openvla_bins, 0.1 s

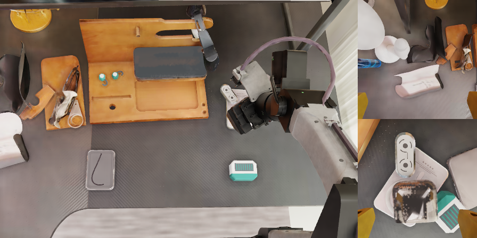R 164 -29 884, -19 -4 98, 84 -53 14, 78. L -395 -72 572, -11 -15 98, 99 -2 11, 94. Camera 870, 11 -33 -94

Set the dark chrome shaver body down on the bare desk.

128 129 128 128 128 129 213 128 128 128 128 128 128 255
